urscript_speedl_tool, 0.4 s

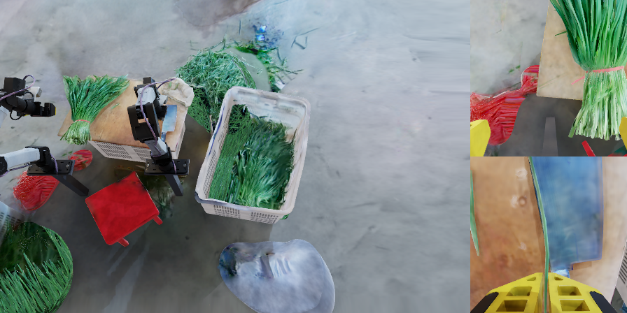R -380 1258 842, 0 100 8, 98 2 -17, 3. L -886 1138 801, 0 91 41, 100 0 0, 94. Camera 1703, 0 89 45, 100 0 0

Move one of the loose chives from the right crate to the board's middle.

speedl(in_tool([-0.083, -0.205, 0.048, 0.01, 0.03, -0.14]), a=5) # right
rq_move(252) # right
speedl(in_tool([0.000, 0.000, 0.000, 0.00, 0.00, 0.00]), a=5) # left
rq_move(1) # left
